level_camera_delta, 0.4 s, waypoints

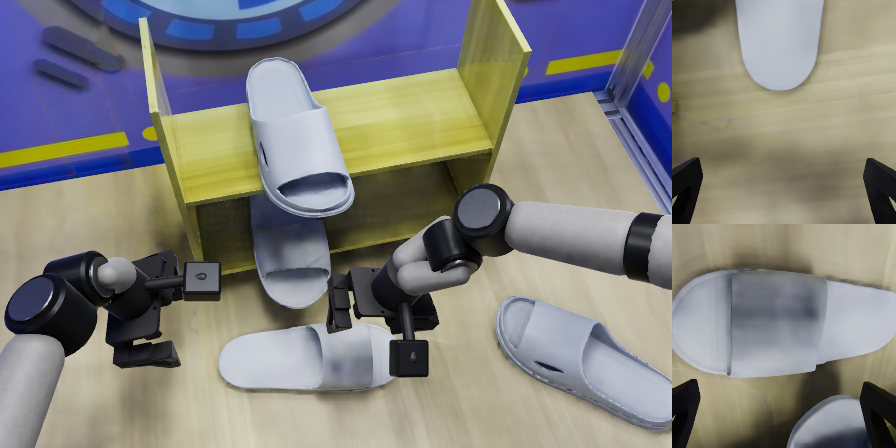R 36 832 389, -36 93 -6, -92 -37 -16, 89. L -204 801 371, 31 95 2, 8 -1 -100, 89. Camera 941, 0 84 55, 100 0 0

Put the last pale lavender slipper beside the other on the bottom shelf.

R500500500500500500501 L499499499498500499501
